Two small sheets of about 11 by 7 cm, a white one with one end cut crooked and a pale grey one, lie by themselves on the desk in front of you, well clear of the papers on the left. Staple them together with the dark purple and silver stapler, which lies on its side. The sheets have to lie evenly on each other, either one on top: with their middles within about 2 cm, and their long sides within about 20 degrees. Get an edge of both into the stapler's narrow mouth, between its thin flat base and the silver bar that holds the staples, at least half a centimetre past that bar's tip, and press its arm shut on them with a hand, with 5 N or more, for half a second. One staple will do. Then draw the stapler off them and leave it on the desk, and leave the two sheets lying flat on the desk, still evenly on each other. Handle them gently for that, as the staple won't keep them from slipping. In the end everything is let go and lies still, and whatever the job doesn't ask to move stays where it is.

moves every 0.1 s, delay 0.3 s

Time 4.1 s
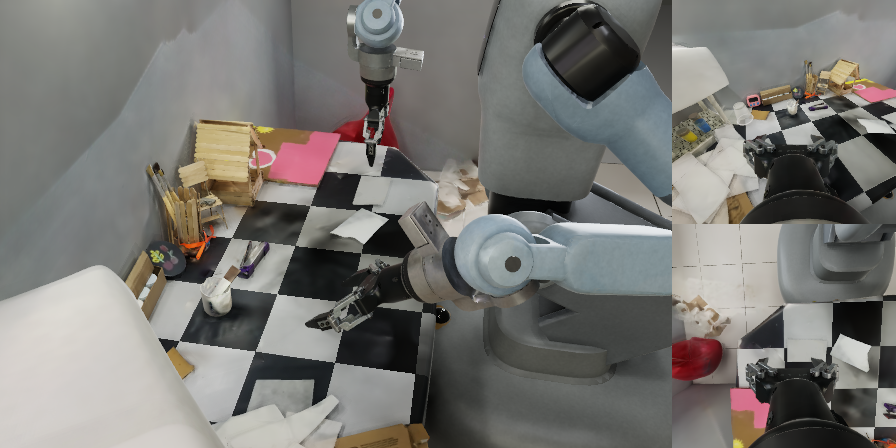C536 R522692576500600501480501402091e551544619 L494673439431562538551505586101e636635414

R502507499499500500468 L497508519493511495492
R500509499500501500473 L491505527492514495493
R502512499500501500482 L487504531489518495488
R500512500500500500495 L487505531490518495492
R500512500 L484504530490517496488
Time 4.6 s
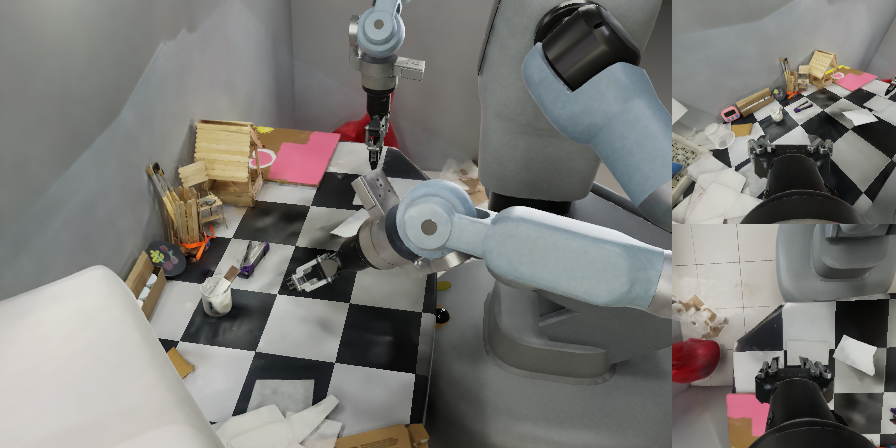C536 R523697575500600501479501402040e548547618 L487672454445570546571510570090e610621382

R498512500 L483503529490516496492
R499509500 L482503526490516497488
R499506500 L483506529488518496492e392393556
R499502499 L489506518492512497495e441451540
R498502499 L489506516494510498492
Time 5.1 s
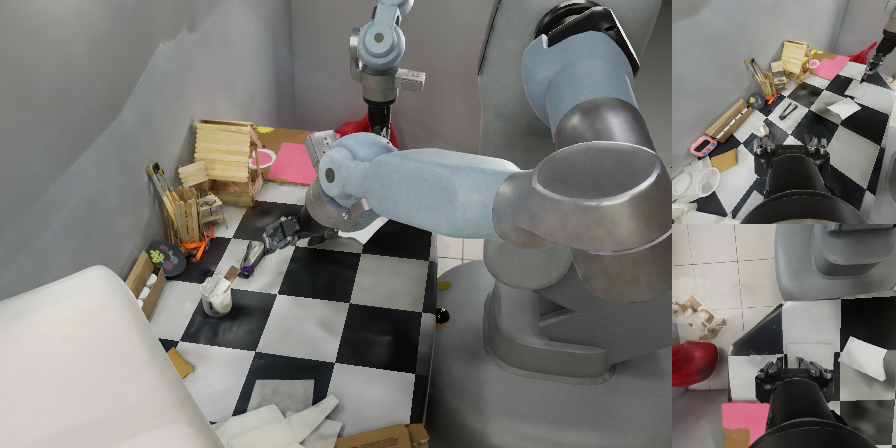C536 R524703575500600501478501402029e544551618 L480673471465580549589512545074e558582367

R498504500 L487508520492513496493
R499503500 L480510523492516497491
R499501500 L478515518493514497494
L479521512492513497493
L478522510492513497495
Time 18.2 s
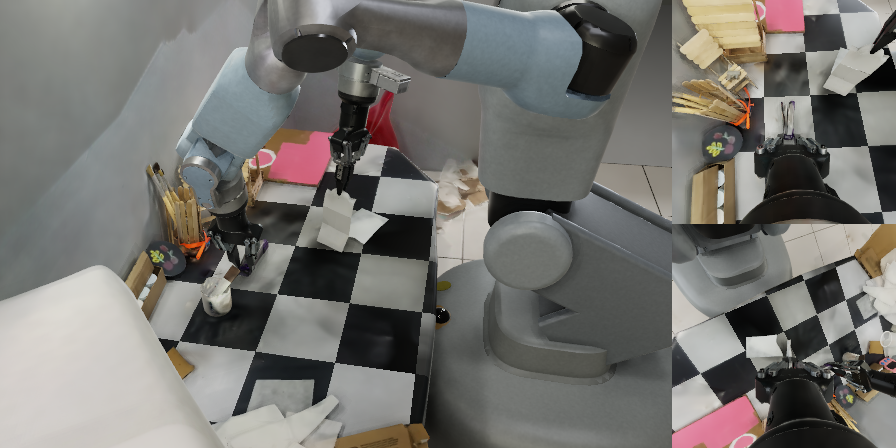C536 R505680520484596479443474422008e531548602 L461702493507596525597499477023e495562427

R518523519 L511499517500499500500
R518523519505500496500 L510499517
R517523518508500494500 L511499516500499500500
R513521516508500494500 L511500516e498504502
R507512510505501496500 L506500510e499504499
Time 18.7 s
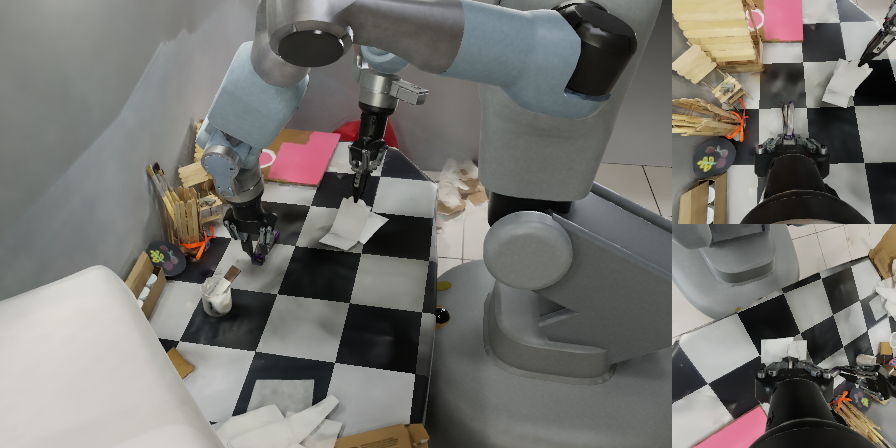C536 R513691530483596477444471423008e534554610 L466702500506597525598499480023e495561429

R506509509505500496500 L507500510501499500500
R506510510507500495500 L507500511
R506511509507500495500 L509500512
R504509506505500497500 L507500511500499500500
R502505503503500498500 L504500507
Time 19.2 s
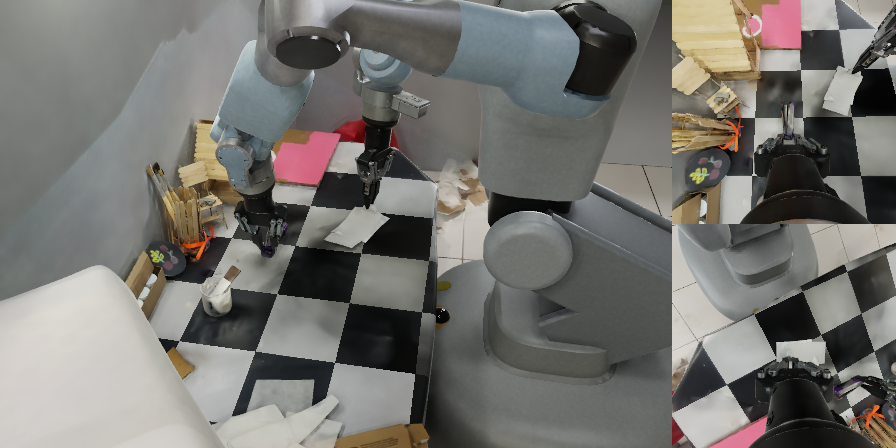C536 R519698537492599489442486420008e529556605 L470702506505597526598499481023e494562431

R502504503503500498500 L502501504
R502504504504500497500 L500502501e499497507
R503504504504500497500 L499502501e499496508
R501503502503500498500 L497501500
R501502502501500499521 L497502501
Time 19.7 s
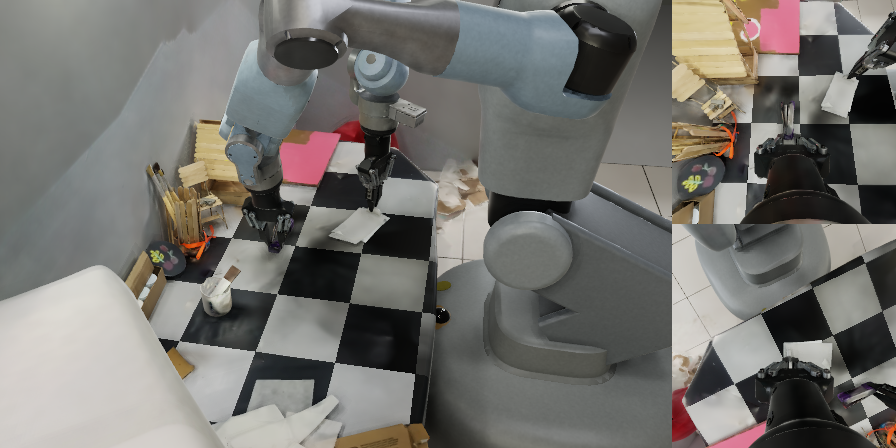C536 R521702539498600497441496419008e525557600 L473702509506596526598499482023e494563432

R500501501500500500521 L497503502
R500500501500500500516 L498503501500500500530
R500500501500500500505 L498501501500500501530
L498500500500500501523
R500500501 L500500500500500500507
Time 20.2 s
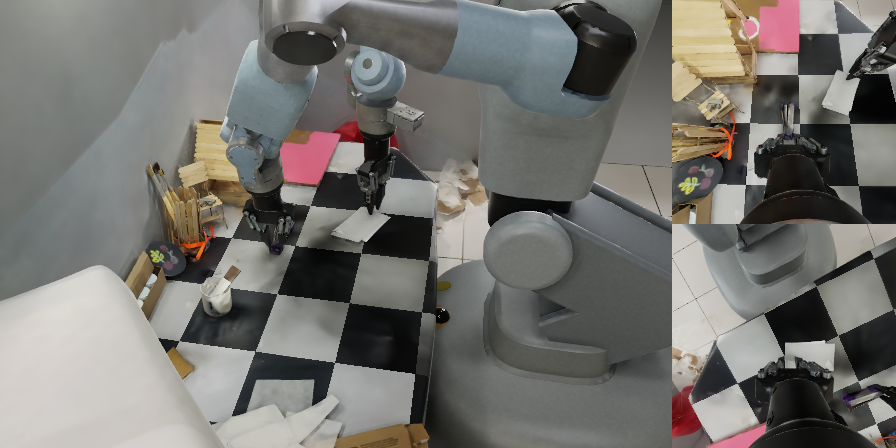C536 R522703540500600501441501419025e523557597 L473703509506596526598499482026e493563434

R500500500
R500501500
hold
hold
R500501500500500500489
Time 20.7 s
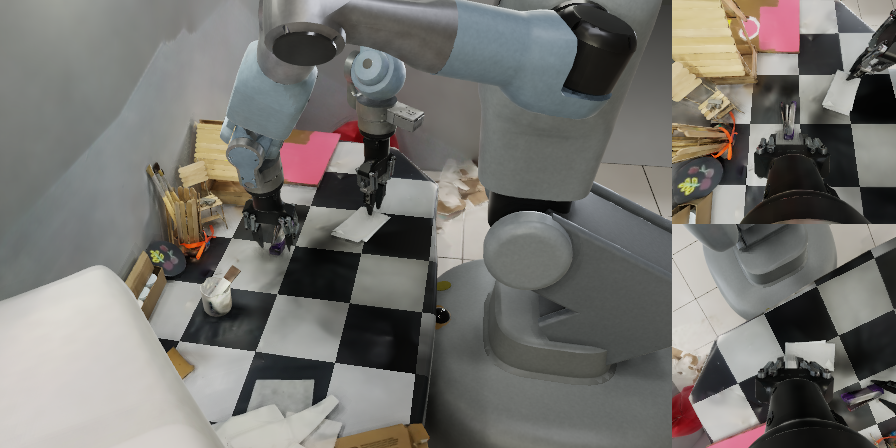C536 R522703541500600501441501419028e523557597 L473703509505596526598499482052e493563434

R500501500500500500489
R500501500500500500481
R500501500500500500487
R500501500500500500493
hold
hold
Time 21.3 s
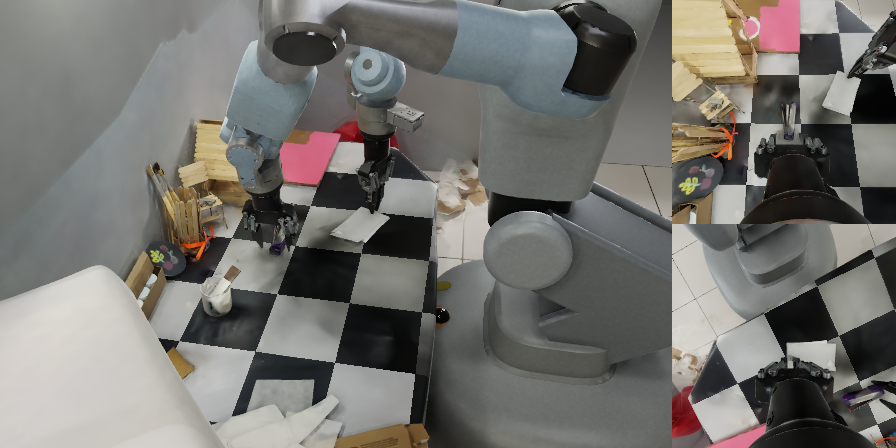C536 R522703541500600501441501419011e523558597 L473703509505596526598499482052e493563434

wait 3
R500494500 L501500507506500499500
R500487500 L502500514513500498500
R498474497 L502502512514499497500
R495466495 L503502510512499497500
R493466494 L503501510510499498500
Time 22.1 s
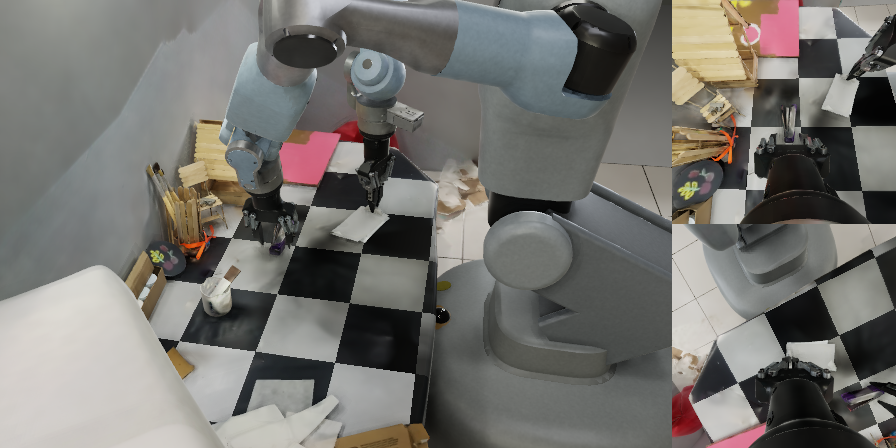C536 R522702541500600501441501419008e524556598 L473703512506595532598500482052e493564432

R491467496500494500500 L503501510510499498500
R489465497500489500500 L503501511512500498500
R486469498500490501500 L502502509510500498500
R484470500501488502500 L501502503504499498500
R482468502503484502500
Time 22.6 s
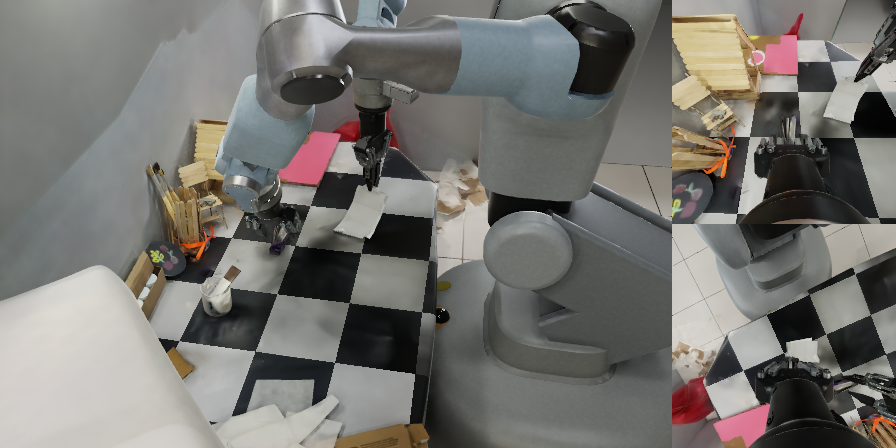C536 R519687539501600501446502416008e529546599 L474703518509585551598500482052e494571424

R486477501502489502500
R486482501502489503500
R487481503504484502500
R483483502504482503500
R483489502504482503500
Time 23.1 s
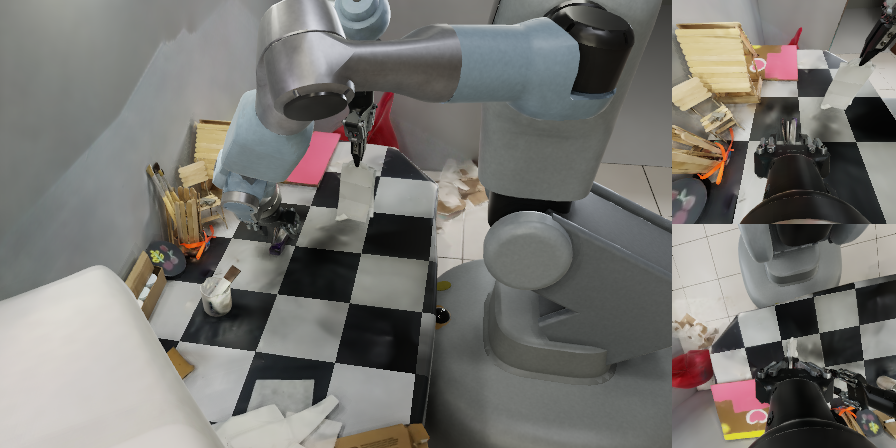C536 R512674540499600504466503406008e535536597 L474703519510582556599500483052e494574422

R486495502504482502500
R486498501504482502500
R487499501504482502500
R487499502504482502500
R488500502503482502500e497507503
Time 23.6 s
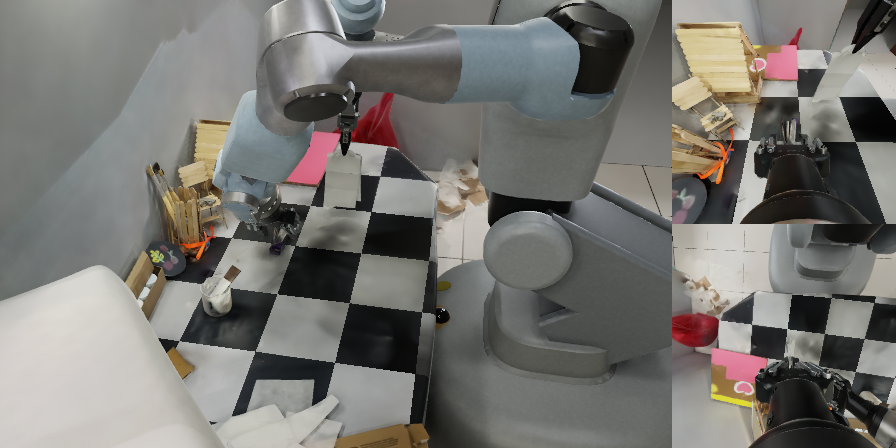C536 R505669541493599509494509401008e536532593 L474703519510582557599499483052e494574422

R488501502503482501500e496508506
R489501501504482501500
R487500501504482502500
R488500500503482502500
R489500501503483501500
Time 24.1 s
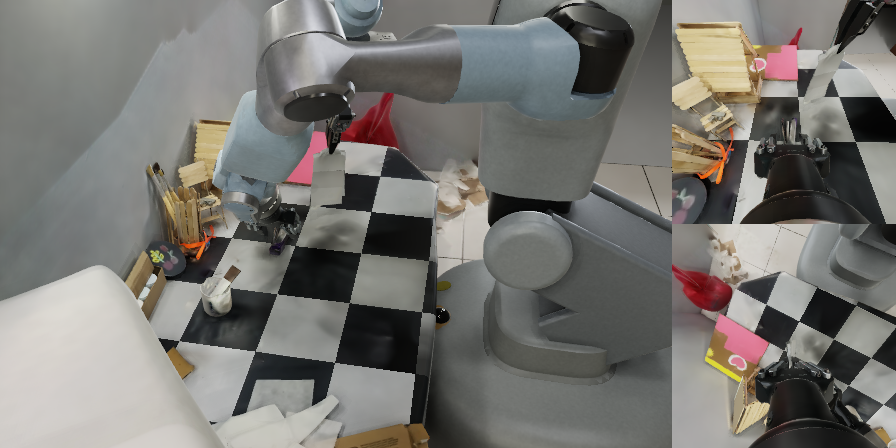C536 R497668543485598513531517406008e534533592 L474703519510582557599499483052e494574422

R489500502504483501500
R488500502504482502500
R488500501503482502500e501494495
R489500501503482501500e502489489
R488499505505482502500
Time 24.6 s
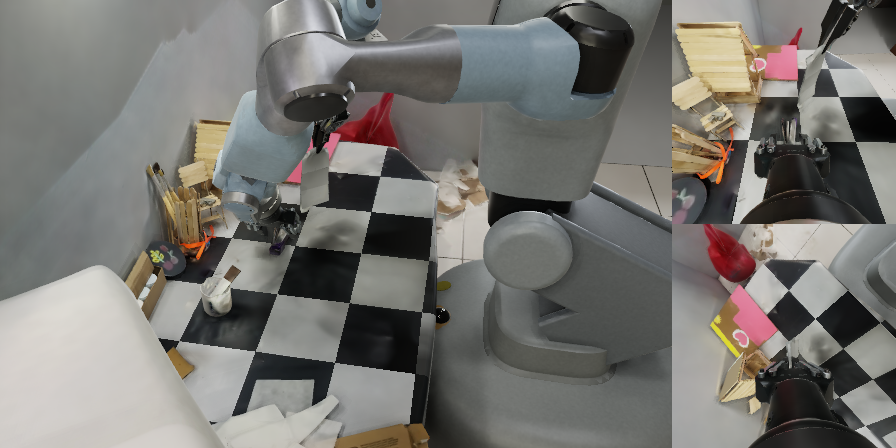C536 R489668543477596514559526424008e533535593 L474703519510582557599499483052e494574422

R488499505505483502500
R489501503504483501500e502489487
R488502502504483501500e502483479
R486501502504484503500
R488502500503488502500
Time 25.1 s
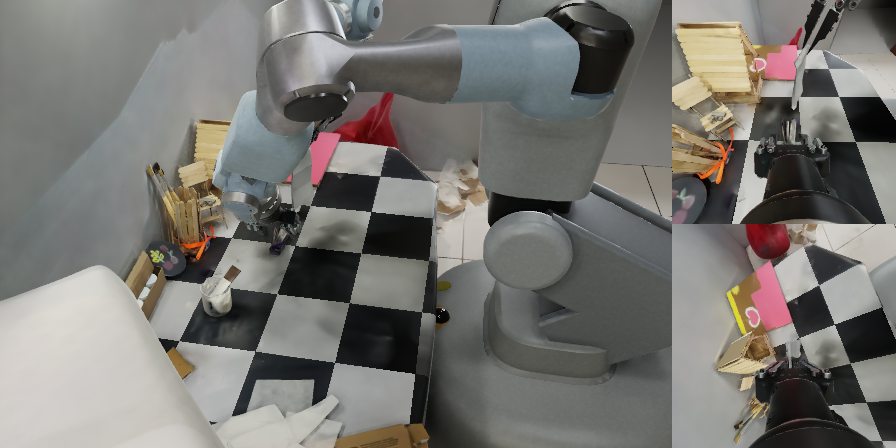C536 R483669543469595511580532450008e533533591 L474703519510582557599499483052e494574422

R492503499502491501500e499492484
R493503499502492501500e499492483
R493500501502494501500
R494500499501495501500
R494501499501495501500
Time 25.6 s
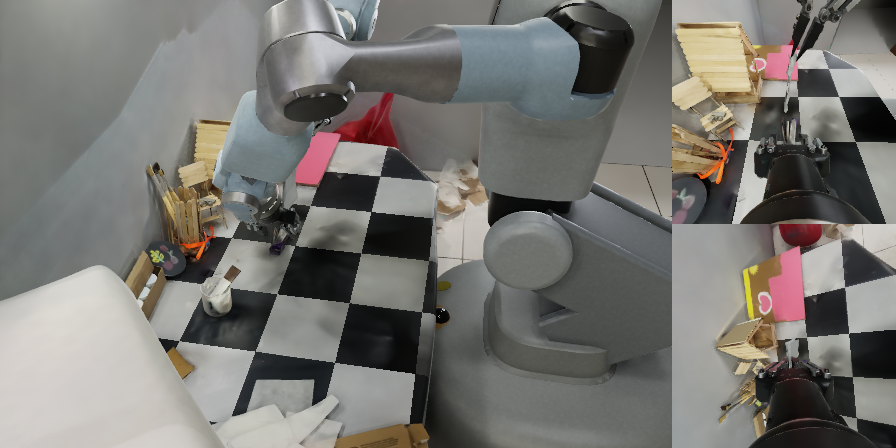C536 R477670542465593508589536472008e533529583 L474703519510582557599499483052e494574422

R495502499501494500500
R495502499501495500500
R497501500
hold
hold
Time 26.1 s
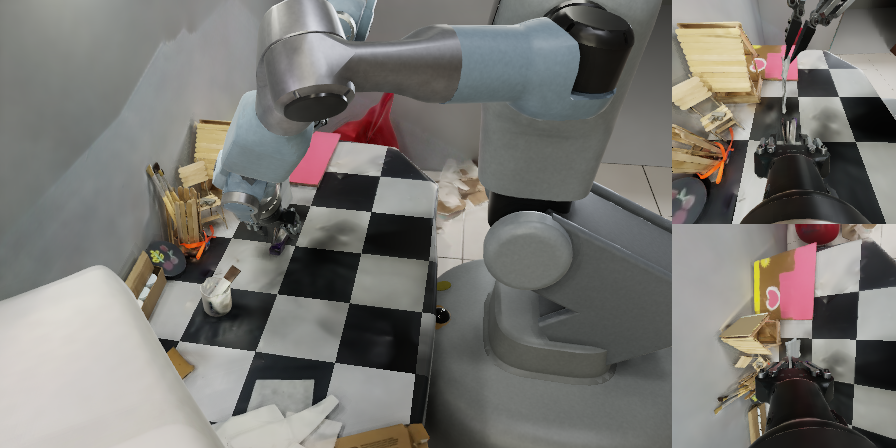C536 R475671541463593506591538482008e532528581 L474703519510582557599499483052e494574422

hold
hold
hold
hold
hold
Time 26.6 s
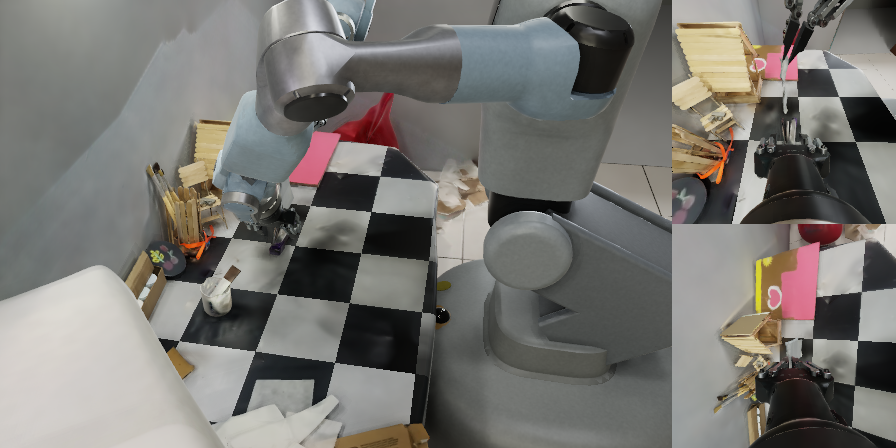C536 R474671541463593506591538484008e532528580 L474703519510582557599499483052e494574422

hold
hold
hold
hold
hold
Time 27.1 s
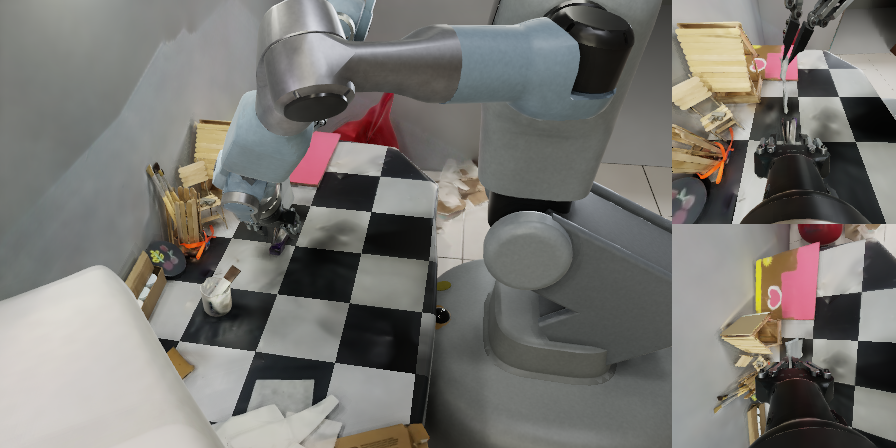C536 R474671541463593506591538484008e532528580 L474703519510582557599499483052e494574422

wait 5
R501500497
R501500494
R502500492
R502499492
R499499493
R497500493
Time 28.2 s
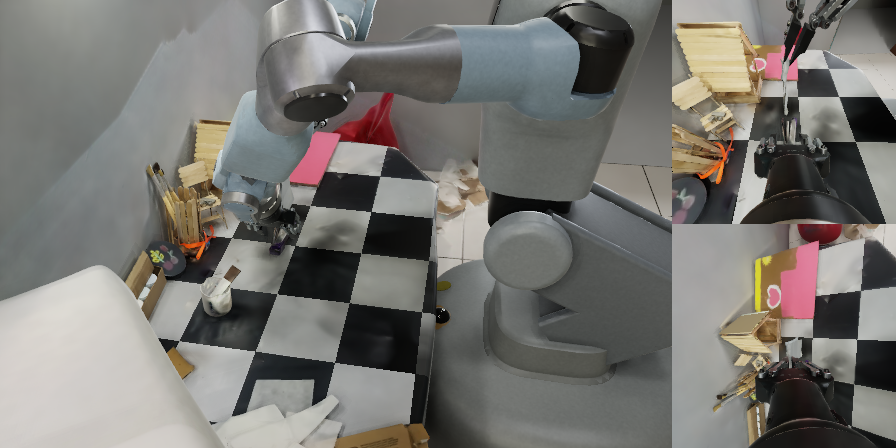C536 R474671540463593506591538484008e532528580 L474703519510582557599499483052e494574422

R496500493
R496500493
R495500493
R495500493
R496499491
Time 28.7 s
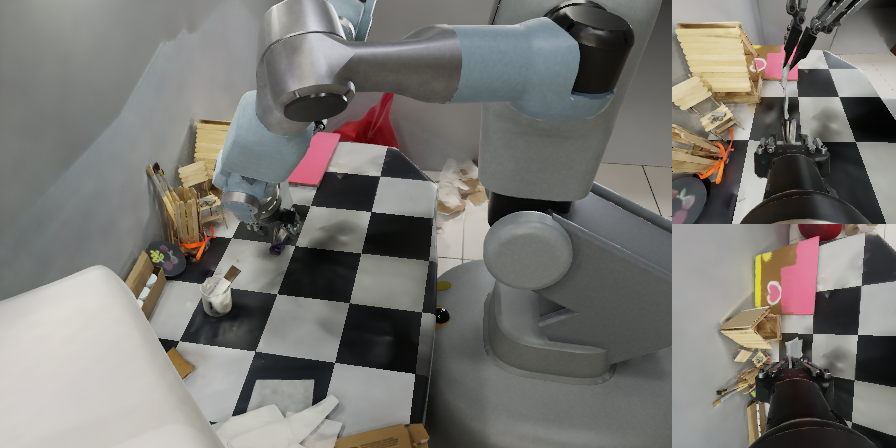C536 R474671537463593506591538484008e531529578 L474703519510582557599499483052e494574422

R498499490
R498499490
R497500491
R497503494e495507500
R499506497e494509503
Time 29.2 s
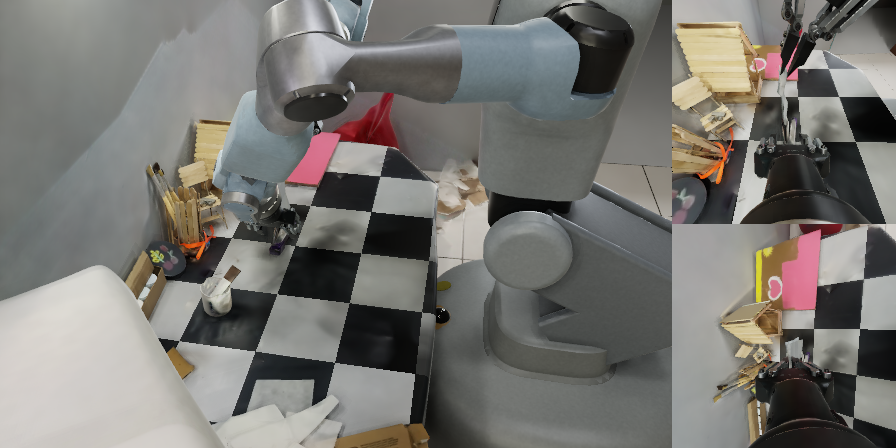C536 R472671533463593506591538484008e529530575 L474703519510582557599499483052e494574422

R500505499
R499504500
R498504500
R499504500
R499505500
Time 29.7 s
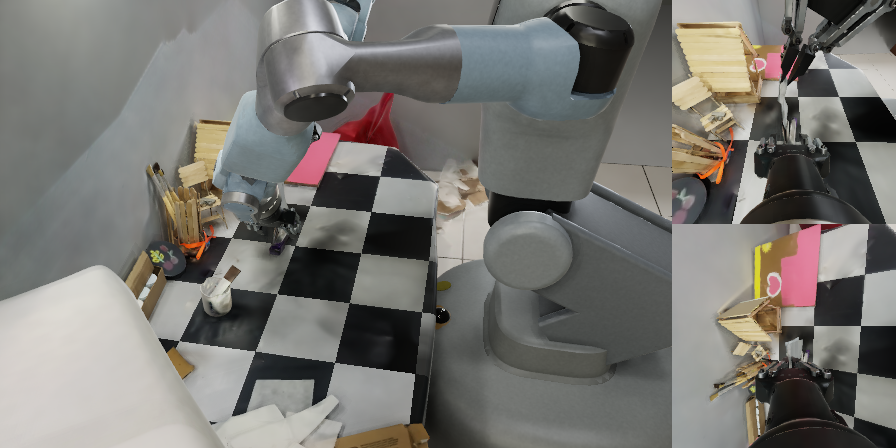C536 R472673531463593506591537484008e527532574 L474703519510582557599499483052e494574422

R499506500
R500505501
R500503501
hold
hold
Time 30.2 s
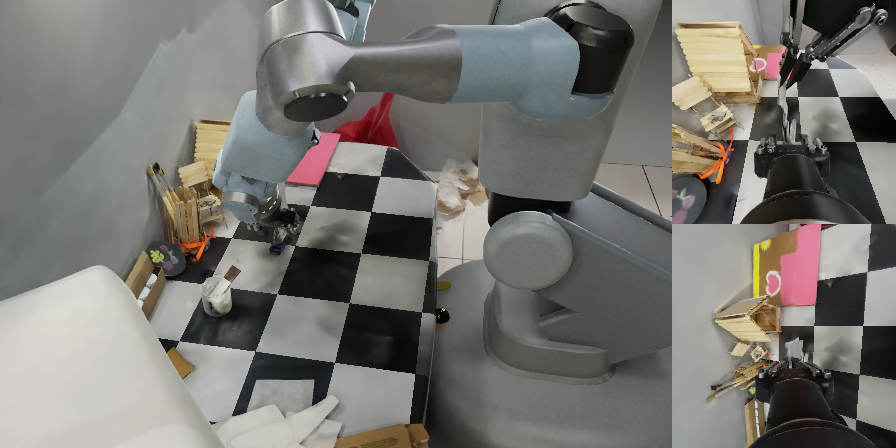C536 R471676531463593506591538484008e525534574 L474703519510582557599499483052e494574422

hold
hold
L500500500500500500483
L500500500500500500483
L500500500500500500487
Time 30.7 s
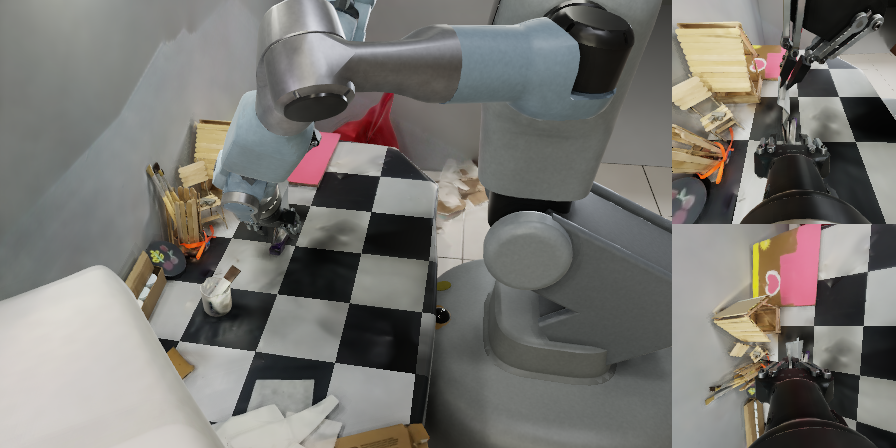C536 R471676531463593506591538484008e525534574 L474703519510582557599499483052e494574422

hold
hold
hold
hold
L500500500500500500465
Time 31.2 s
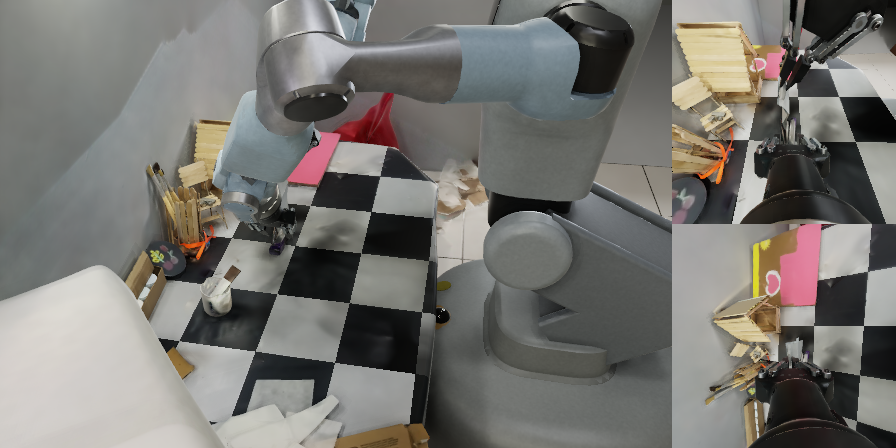C536 R471676531463593506591538484008e525534574 L474703519510582557599499483036e494574422

L500500500500500500465
L500500500500500500472
L500500500500500500472
L500500500500500500472
hold
hold
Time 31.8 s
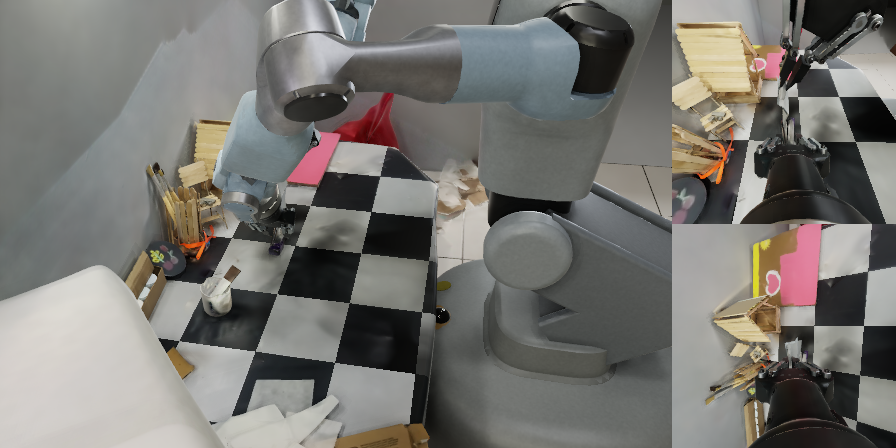C536 R471676531463593506591538484008e525534574 L474703519510582557599499483029e494574422

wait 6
L500500500500500500525
L500500500500500500525
L500500500500500500522
L500500500500500500507
hold
hold
hold
hold
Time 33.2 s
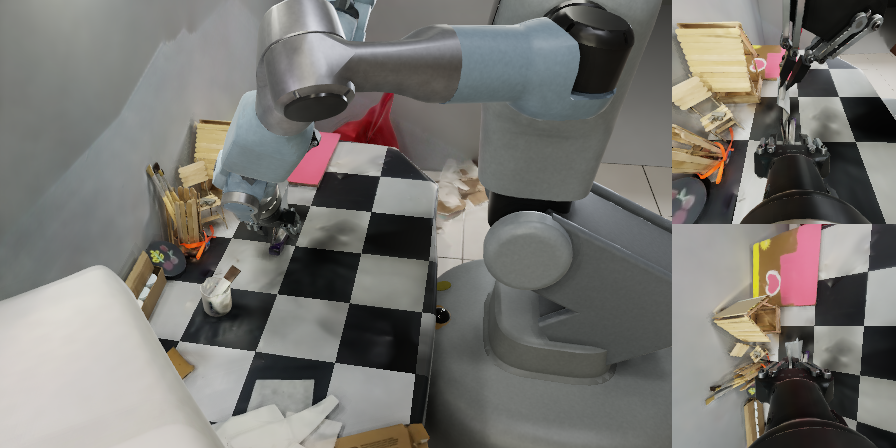C536 R471676531463593506591538484008e525534574 L474703519510582557599499483052e494574422

R500490500
R500480500
R500482507
R503492515
R506499520 L499491495
R506499520 L498483490
R510498518 L497477486
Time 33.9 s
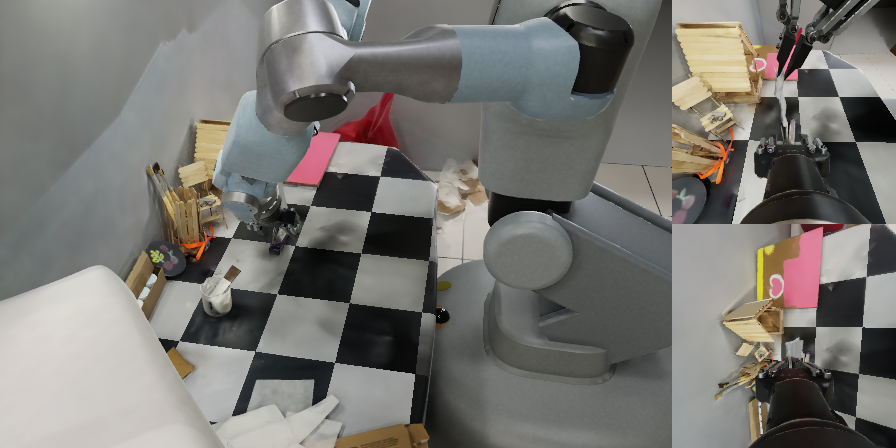C536 R471671533462592506591538484008e528530576 L474703519510582557599499483052e495574422

R514498515 L499477485
R524498508499500494500 L498477482
R532498503498500489500 L497476480
R534497499498500488500 L497477479
R536498498498500489500e511488497 L497478480
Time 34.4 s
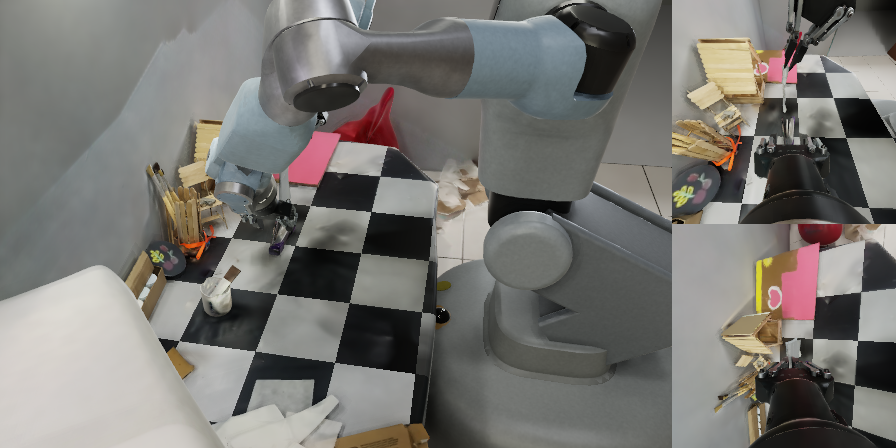C536 R476671542464593506592536484008e533528582 L473694513510582557599499483052e498568416

R527498498498500492500e508490495 L498484485e511494483
R528498498499500492500 L499493493e506499490
R533498496498500490500 L501498500
R528498496498500492500 L502499501
R527498497498500492500
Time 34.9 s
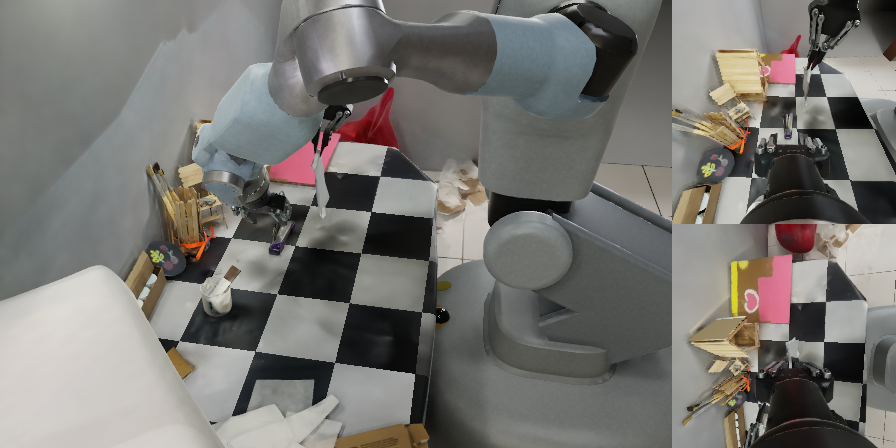C536 R492670542482598503597518483008e537524583 L471685504510582556599499484052e504562407

R534498496498500489500
R527498497498500492500e504495497
R519501497498500492500e499498496
R518504498498499489500
R506507498499500492500
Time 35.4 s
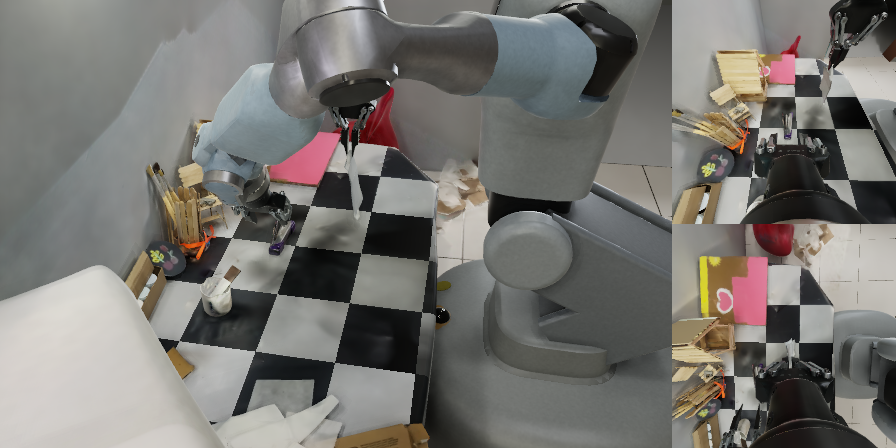C536 R507670540499600500598501482008e539522583 L472684504510582557599499483052e504562407

R496509500499500495500
R491514501498500493500
R488519502498501491500
R479523503498501490500
R472523504498500489500e470540501
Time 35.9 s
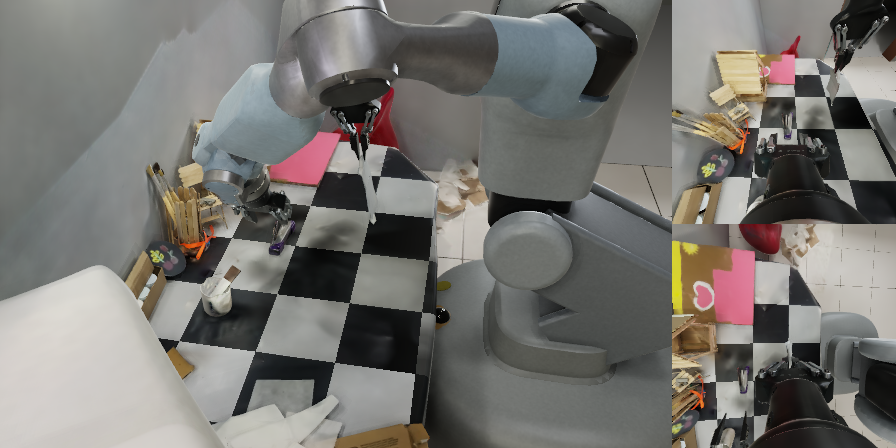C536 R512674539514599498598486484008e535526582 L472684504510582557599499483052e504562407

R474517504499501493500e478535506
R475519501499502498500
R475522502
R477522503
R476522504501500505500e492523510
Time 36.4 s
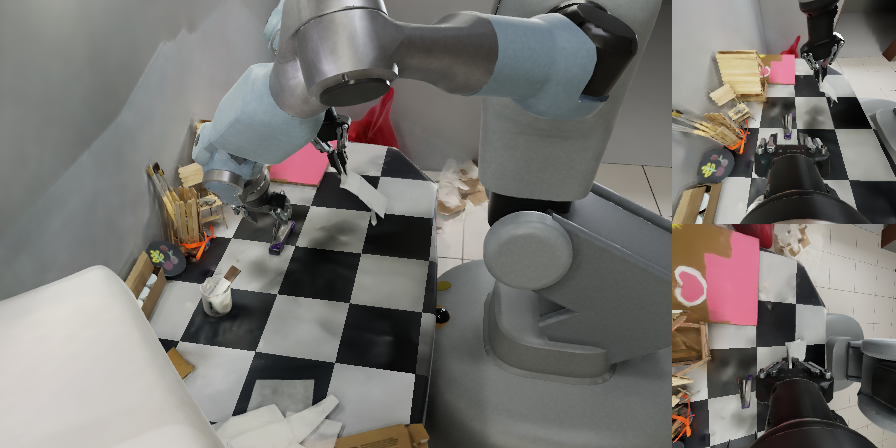C536 R503684541530595495594470484008e523540581 L472684504510582557599499483052e504562407

R477521504501500509500e497519515
R483518500500501509500
R489511500500500506500
R494509499500500505500
R492510500501500507500
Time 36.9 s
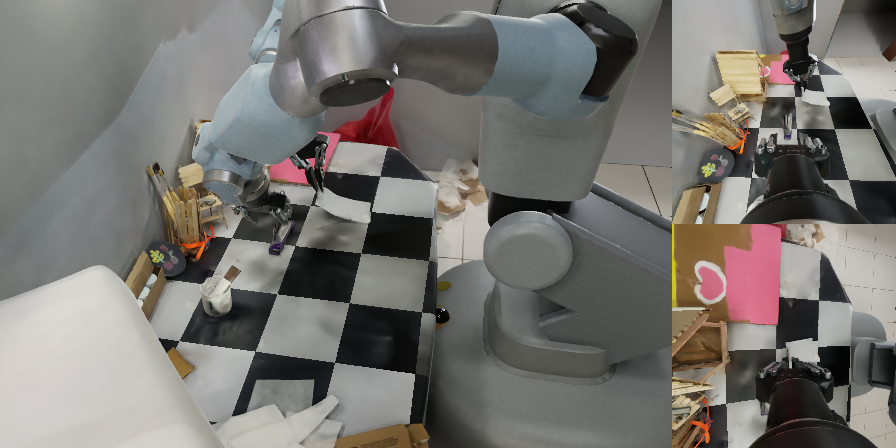C536 R490695544521598497596479483008e519551583 L472684504510582557599499483052e504562407

R495509500501500506500
R497507499500500505500e501506508
R497505499500500504500e501506508
R500504498
R499503498500500503500
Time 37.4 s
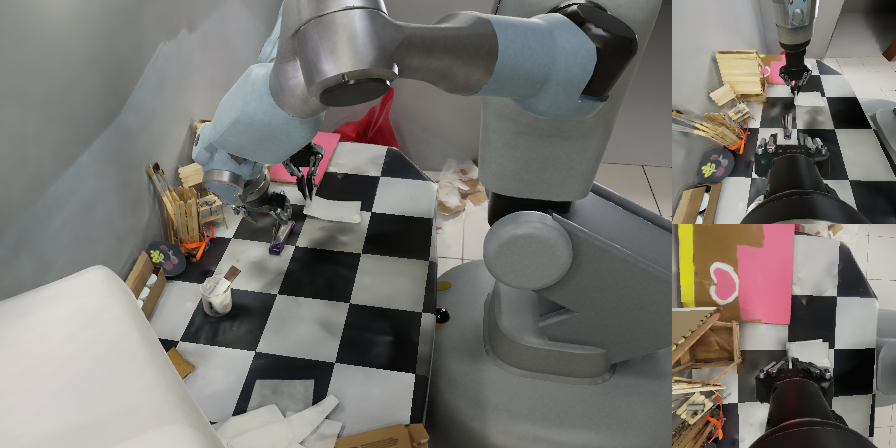C536 R485700544510599499598490483008e518553584 L472684504510582557599499483052e504562407

R497503500501500504500
R500503499500500503500
R498504499500500504500
R500503499
R503501498
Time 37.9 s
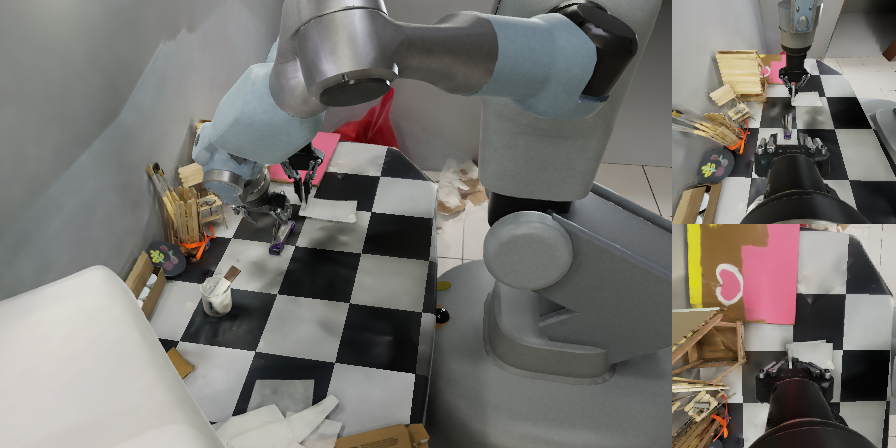C536 R483702545503600500598497483008e518555586 L472684504510582557599499483052e504562407

R502500498
R501500498
hold
hold
hold
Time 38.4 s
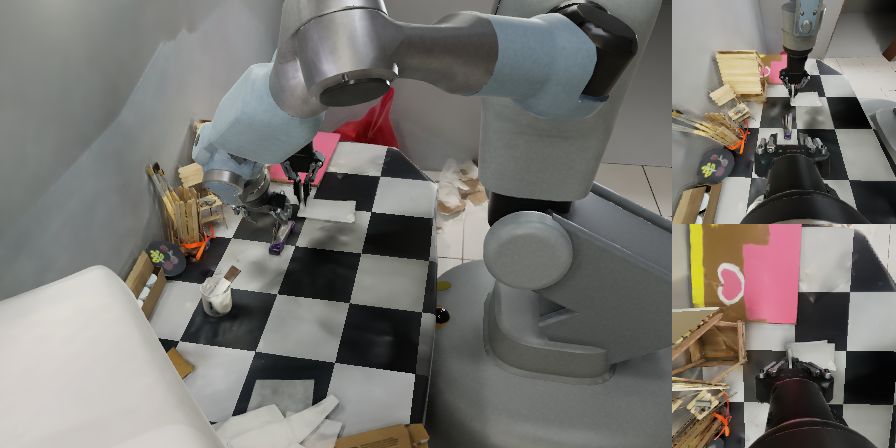C536 R482703545499600500599501483008e518555587 L472684504510582557599499483052e504562407

R501500500500500500521
R501500500500500500521
R500500500500500500515
hold
hold
hold
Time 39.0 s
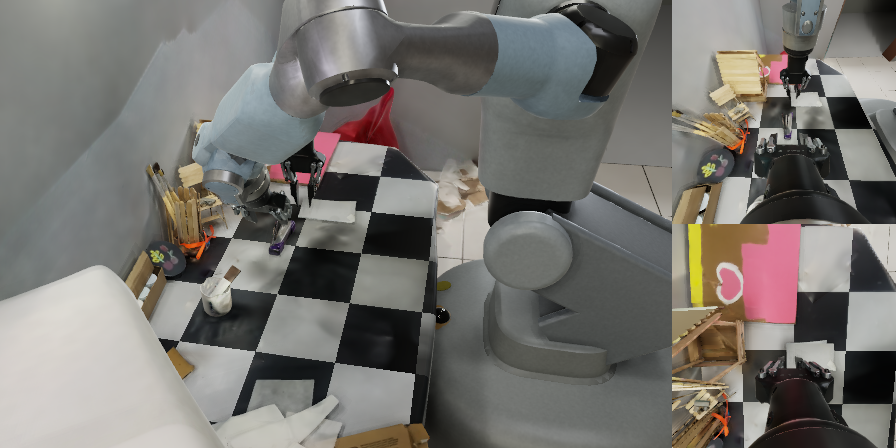C536 R482703544500600500599500483026e518555587 L472684504510582557599499483052e504562407

hold
R499491500
R499482500
R499472500500500501517
R500468500500500500517
R500467499500500500528e512470495
R499467500500500501519e513470493
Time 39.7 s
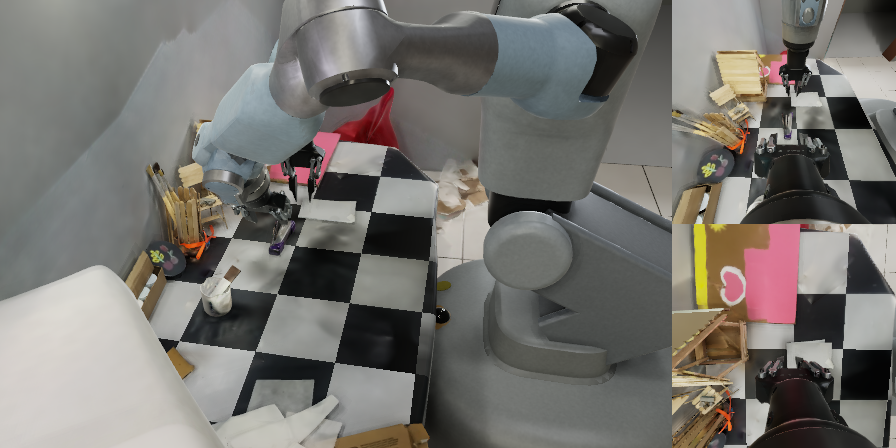C536 R482698544499600500598500483029e520552587 L472684504510582557599499483052e504562407

R500480501501499501512
R501494501
R502500500
hold
hold
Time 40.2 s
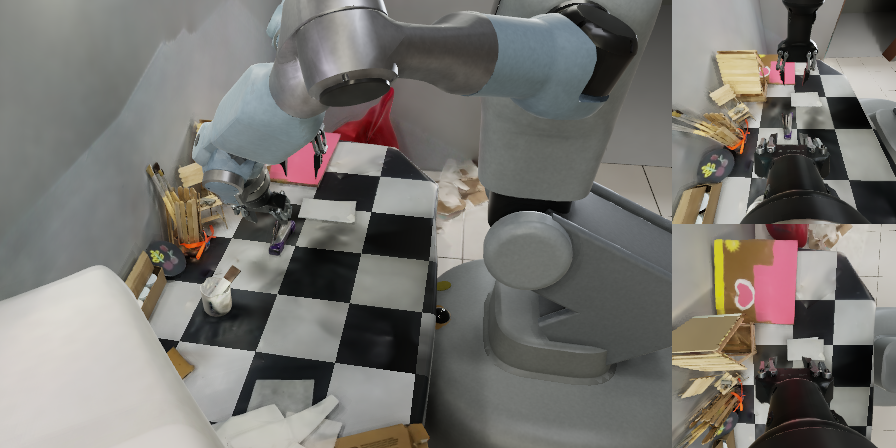C536 R482685544499600500598501483059e525541586 L472684504510582557599499483052e504562407

hold
hold
hold
hold
hold
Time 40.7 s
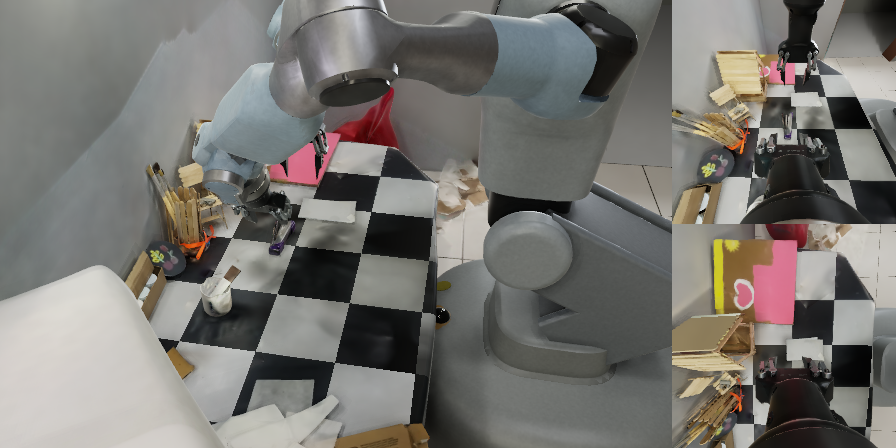C536 R482685544499600500598501483059e525541586 L472684504510582557599499483052e504562407

hold
hold
hold
hold
hold
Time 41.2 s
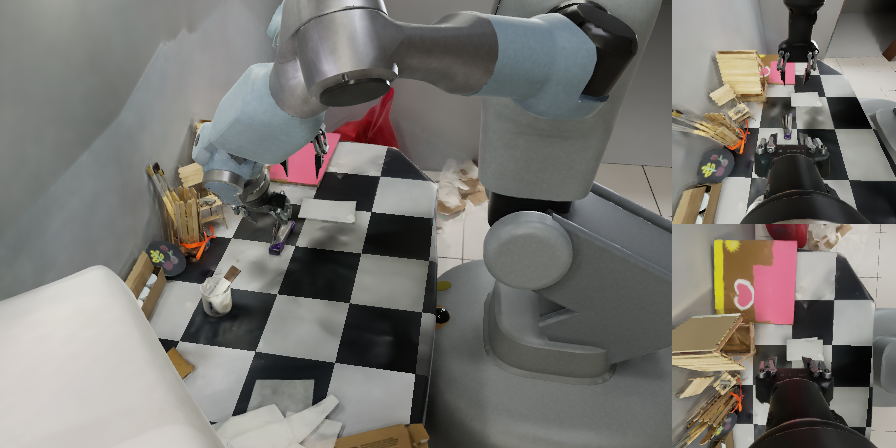C536 R482685544499600500599501483059e525541586 L472684504510582557599499483052e504562407

hold
hold
hold
hold
hold
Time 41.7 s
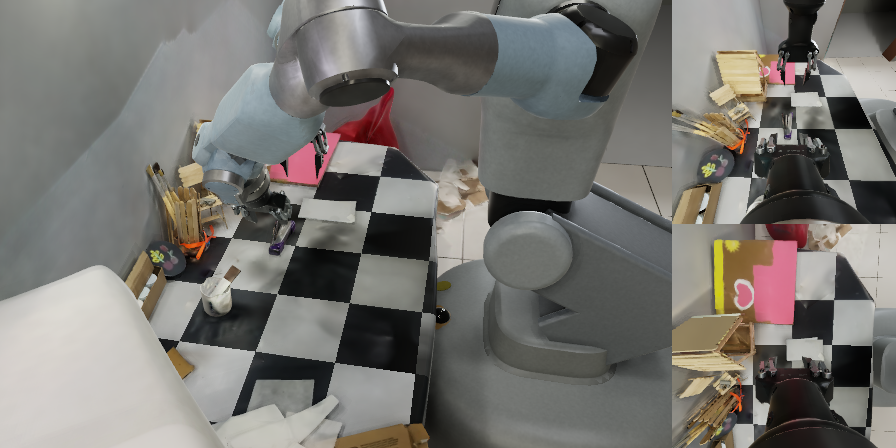C536 R482685544499600500599501483059e525541586 L472684504510582557599499483052e504562407

done
